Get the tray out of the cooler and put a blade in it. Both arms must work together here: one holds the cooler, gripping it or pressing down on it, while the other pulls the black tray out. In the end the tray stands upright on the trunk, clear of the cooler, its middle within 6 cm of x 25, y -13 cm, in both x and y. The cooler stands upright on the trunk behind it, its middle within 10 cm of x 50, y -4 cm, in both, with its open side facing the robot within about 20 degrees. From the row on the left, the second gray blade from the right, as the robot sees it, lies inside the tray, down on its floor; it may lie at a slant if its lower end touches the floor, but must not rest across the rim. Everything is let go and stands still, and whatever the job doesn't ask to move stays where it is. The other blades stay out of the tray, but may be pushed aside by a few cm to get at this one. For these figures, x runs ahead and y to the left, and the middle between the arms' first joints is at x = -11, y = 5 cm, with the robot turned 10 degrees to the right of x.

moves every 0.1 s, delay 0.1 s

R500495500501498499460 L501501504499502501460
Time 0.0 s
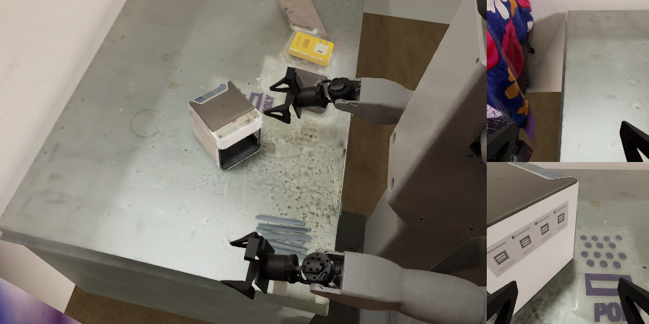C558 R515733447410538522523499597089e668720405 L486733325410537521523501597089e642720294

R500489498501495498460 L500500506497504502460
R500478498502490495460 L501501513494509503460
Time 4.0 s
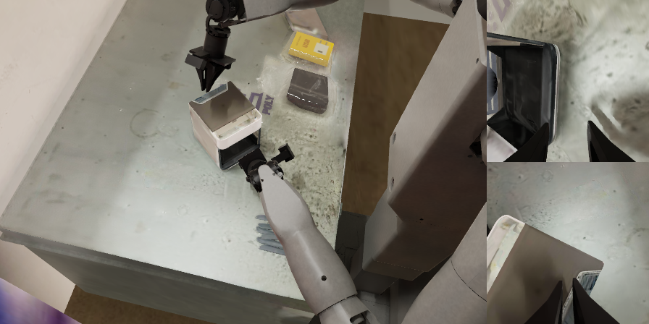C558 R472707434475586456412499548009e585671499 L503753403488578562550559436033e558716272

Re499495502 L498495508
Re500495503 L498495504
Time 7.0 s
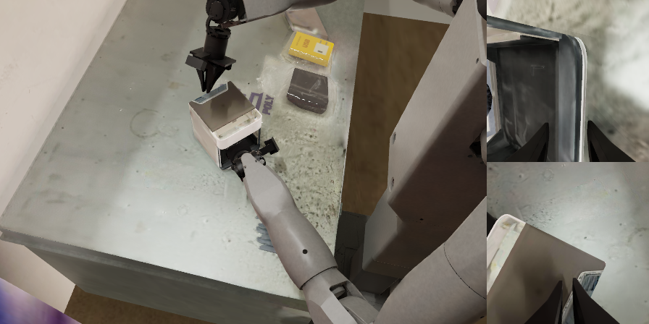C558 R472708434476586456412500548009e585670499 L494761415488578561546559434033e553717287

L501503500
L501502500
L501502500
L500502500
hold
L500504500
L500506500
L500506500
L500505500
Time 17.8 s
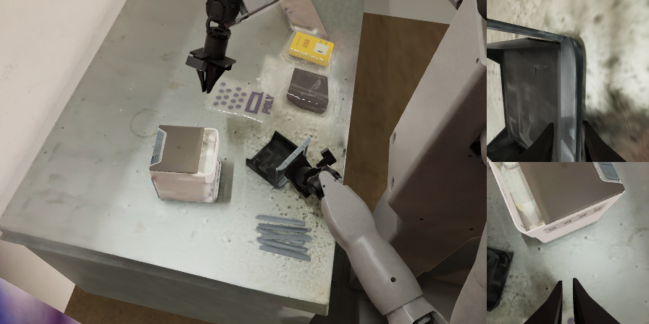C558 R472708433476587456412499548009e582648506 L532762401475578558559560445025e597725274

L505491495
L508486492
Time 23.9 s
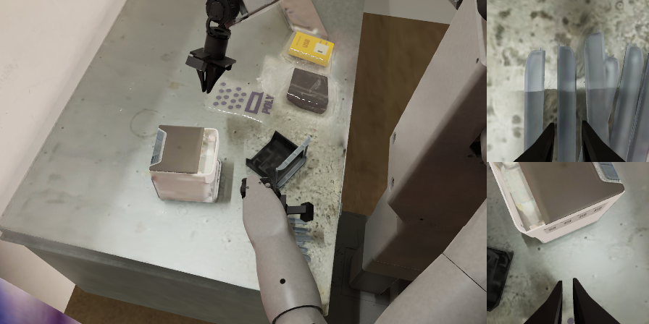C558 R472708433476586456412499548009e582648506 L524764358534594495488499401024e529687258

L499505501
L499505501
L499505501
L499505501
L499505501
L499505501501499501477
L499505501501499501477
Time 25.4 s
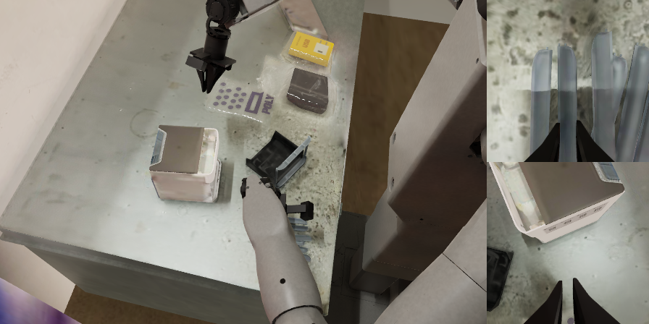C558 R472708433476586456412499548009e582648506 L524764359534594497489501401014e529687258

L499505497
L500505497
L499504497
L499500497
L499495497
L500481499
L500468502500499500490
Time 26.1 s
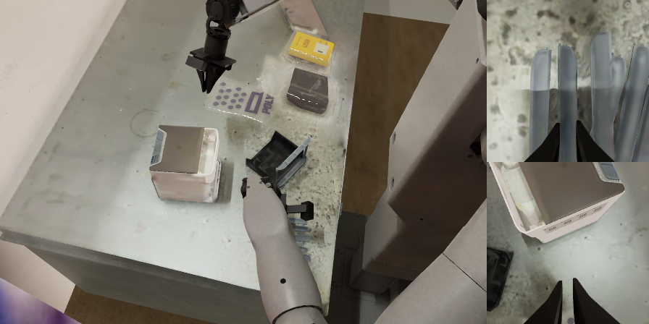C558 R472708433476586456412499548009e582648506 L524763358534594496489500401014e529687258

L500455508501497499490
L494446515501496499490e480477502
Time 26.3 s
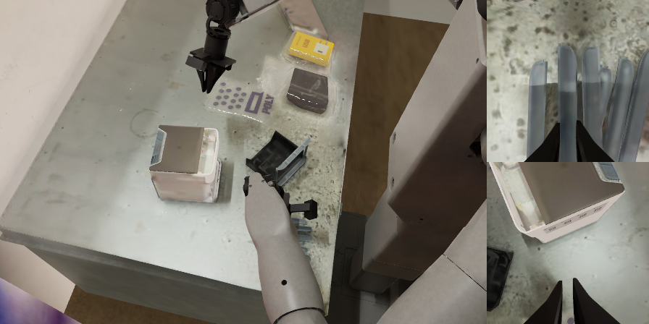C558 R472708433476586456412499548009e582648506 L526758358535593495490498400014e528685257

L494443520501496499490e475474507
L493441522501495500490
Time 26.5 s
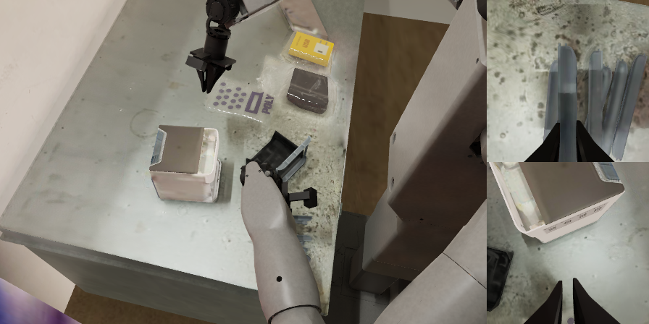C558 R472708433476586456412499548009e582648506 L525748361537593497494499400014e525681257

L495452531502494500490
L497465541502494499490
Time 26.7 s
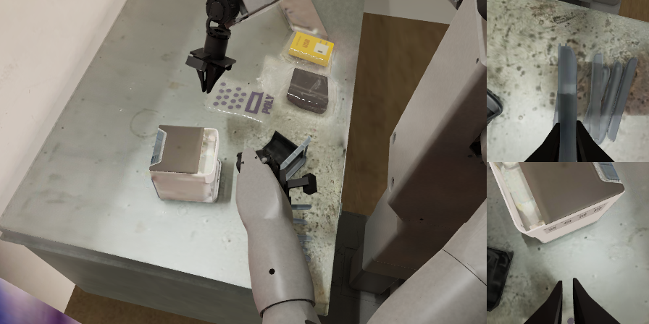C558 R472708433476586456412499548009e582648506 L523737364537593498499499400014e520677259

L501483544501495498490e476490535
L503495543501496497490e477490536
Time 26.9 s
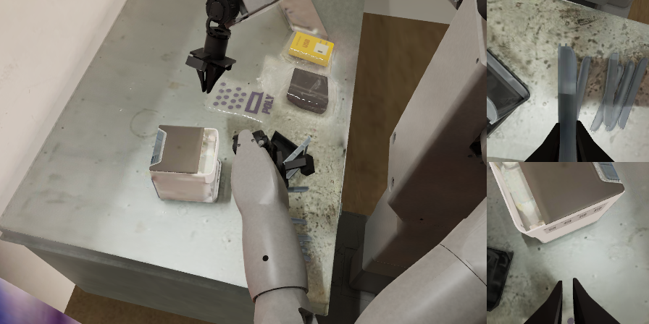C558 R472708433476586456412499548009e582648506 L522731373537593501504500400014e517676265

L499498540500496498490
L494493529501497500490
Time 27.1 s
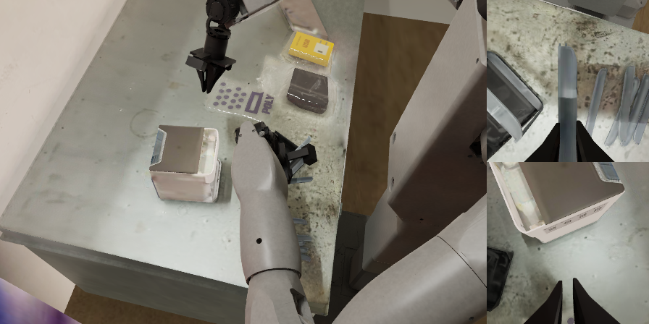C558 R472708433476586456412499548009e582648506 L524732379540591501507498400014e513675271

L497494529502497500490
L501498533501496499490e488494527
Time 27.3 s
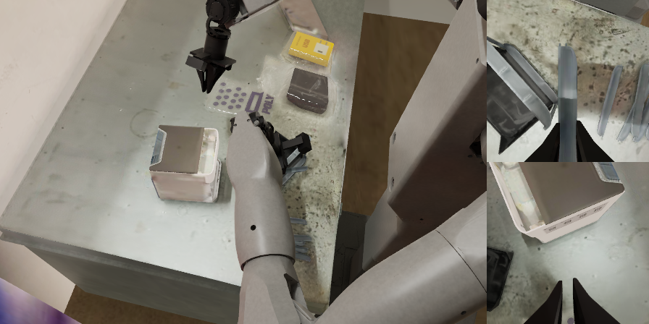C558 R472708433476586456412499548009e582648506 L522731386539592503510499400014e511675277

L500500539501495498490e487494533
L501496530
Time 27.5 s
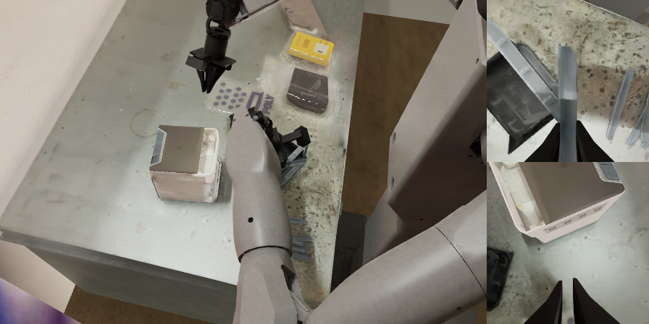C558 R472708433476586456412499548009e582648506 L522733391541591504514499401014e510675281

L498492529502498500490
L499496525501497499490
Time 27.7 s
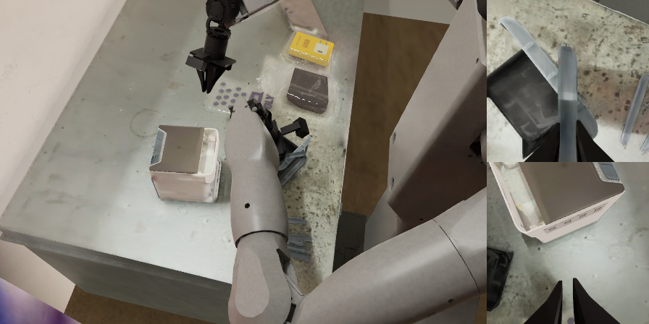C558 R472708433476586456412499548009e582648506 L522732397541591506515500401014e508675286

L500499524500497499490e494495521
L502498521501498499490e493493518
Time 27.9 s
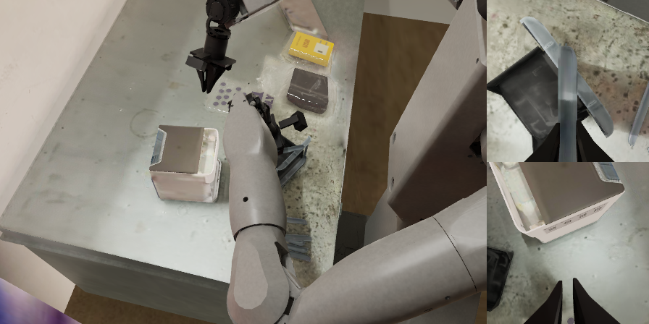C558 R472708433476586456412499548009e582648506 L521732401541591507519499402014e507675290

L501496518
L499494514501499499490
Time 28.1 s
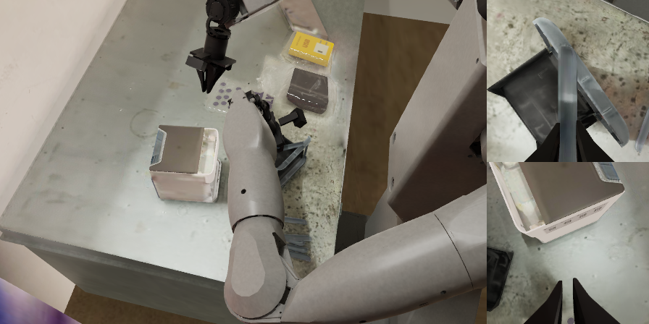C558 R472708433476586456412499548009e582648506 L522733404542591507520499402014e506674293

L500496511
L500498510501499499490
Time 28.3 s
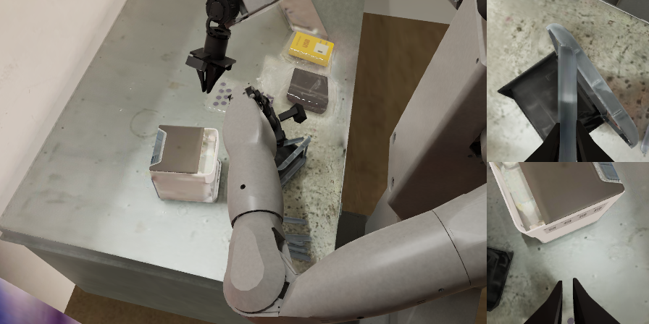C558 R472708433476586456412499548009e582648506 L522732407542590508520499402014e506674295

L501498510
L502497510501499500490e497495508
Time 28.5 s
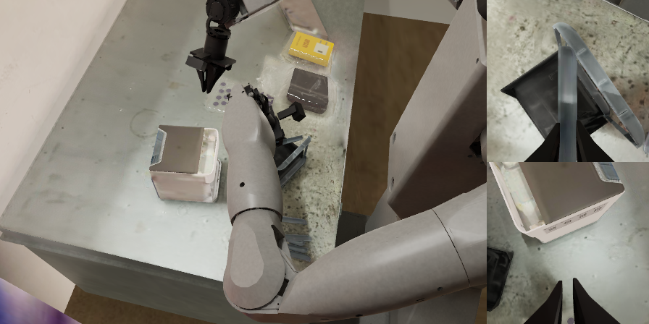C558 R472708433476586456412499548009e582648506 L521732408542590508521499402014e506674296

L502497510e496495508
L501496508500500500490
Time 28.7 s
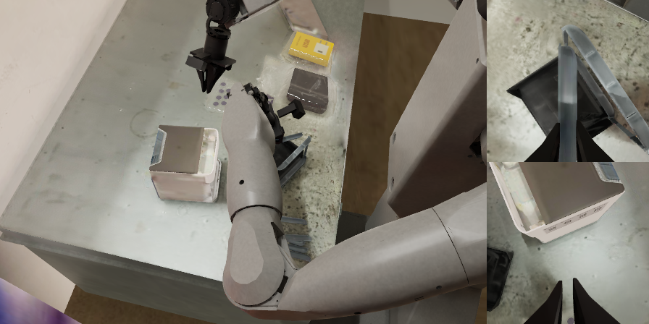C558 R472708433476586456412499548009e582648506 L521732410542590509522500402014e506674297

L501497505
L501497503
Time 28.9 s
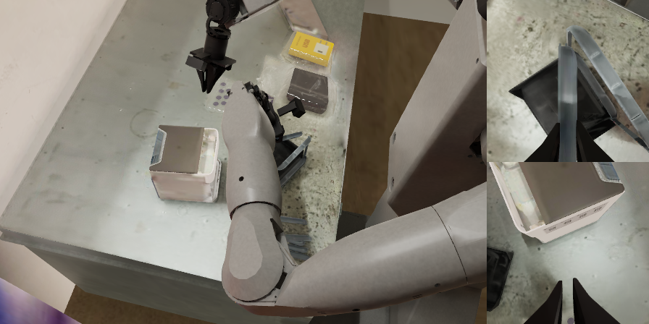C558 R472708433476586456412499548009e582648506 L521732411542590509522499403014e505673298

L501497501
L501497501
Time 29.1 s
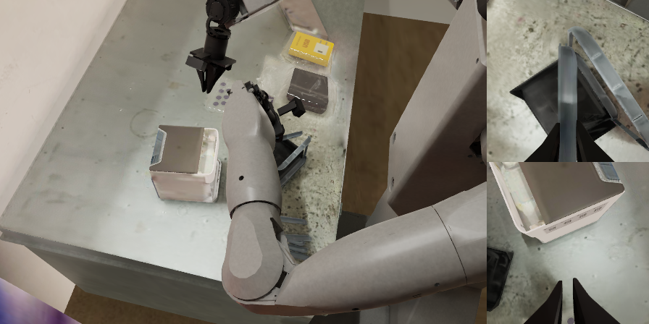C558 R472708433476586456412499548009e582648506 L521732411542590509522499403014e505673299

L501497501
L501497501
L501498501
L501498501
hold
